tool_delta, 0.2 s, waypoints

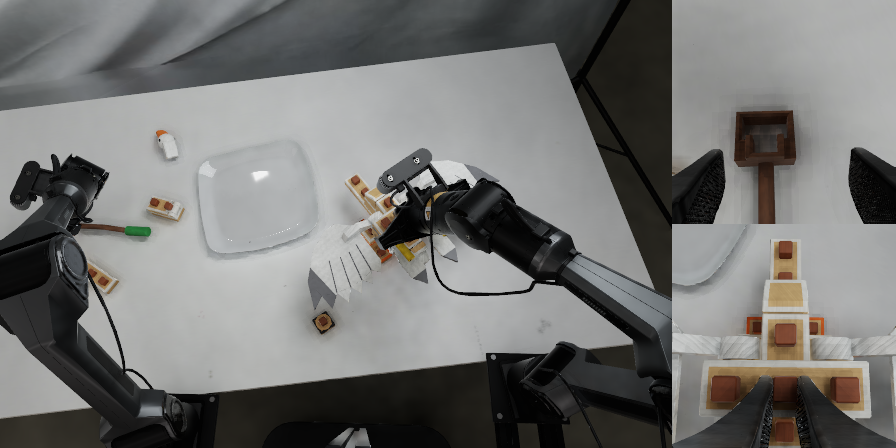R 75 665 306, -29 86 41, 82 1 57, 13. L -578 777 380, -61 78 12, 16 -3 99, 65. Camera 840, -5 92 40, 100 6 0

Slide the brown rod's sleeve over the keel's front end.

R500500500500500500487 L492493500506499497500
